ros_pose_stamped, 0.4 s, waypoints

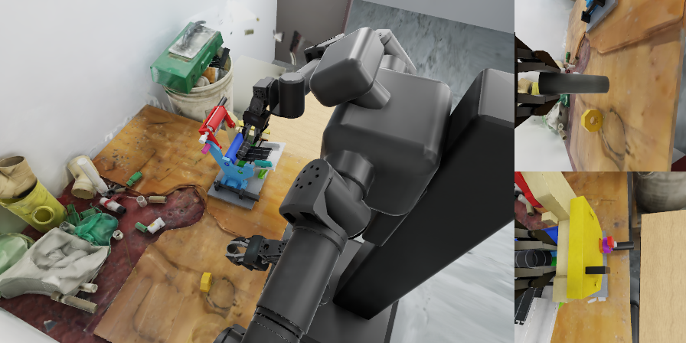R 354 -127 167, 16 23 -96, -99 0 -16, 25. L 213 263 149, 81 5 -59, -12 99 -8, 33. Camera -1 540 1028, 25 -52 -82, -90 -44 0
right_pose: {position: {x: 0.3540, y: -0.1266, z: 0.1668}, orientation: {x: -0.707, y: 0.693, z: 0.027, w: 0.140}}
right_gripper: {position: 0.0248}
left_pose: {position: {x: 0.2126, y: 0.2629, z: 0.1488}, orientation: {x: -0.075, y: 0.887, z: -0.008, w: 0.455}}
left_gripper: {position: 0.0326}

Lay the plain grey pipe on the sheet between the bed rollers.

right_pose: {position: {x: 0.3540, y: -0.1269, z: 0.1668}, orientation: {x: -0.707, y: 0.693, z: 0.027, w: 0.140}}
right_gripper: {position: 0.0241}
left_pose: {position: {x: 0.2348, y: 0.2570, z: 0.1695}, orientation: {x: -0.256, y: 0.896, z: -0.097, w: 0.350}}
left_gripper: {position: 0.0000}
